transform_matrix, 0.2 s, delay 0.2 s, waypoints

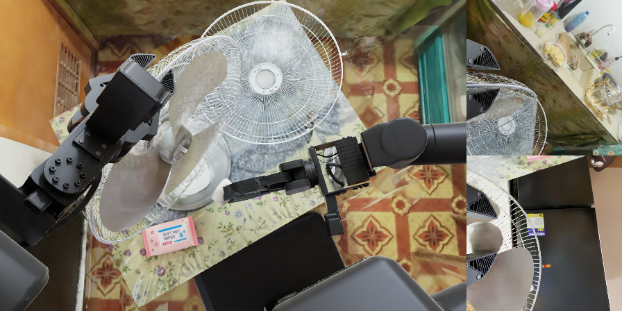R 272 55 320, 11 98 -14, 12 13 99, 44. L 458 93 553, 61 -51 -61, -79 -49 -38, 26. Camera 231 61 1047, 15 -6 -99, -35 -94 0
right matrix: -0.988 0.115 0.107 0.272 0.122 0.126 0.985 0.055 0.100 0.985 -0.138 0.320; gripper: 0.044
left matrix: 0.105 -0.787 0.609 0.458 -0.713 -0.486 -0.506 0.093 0.694 -0.381 -0.611 0.553; gripper: 0.026

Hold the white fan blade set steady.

right matrix: -0.732 0.637 0.240 0.234 0.250 -0.077 0.965 0.090 0.634 0.767 -0.103 0.247; gripper: 0.000
left matrix: 0.109 -0.792 0.601 0.457 -0.715 -0.483 -0.506 0.093 0.691 -0.374 -0.618 0.553; gripper: 0.000
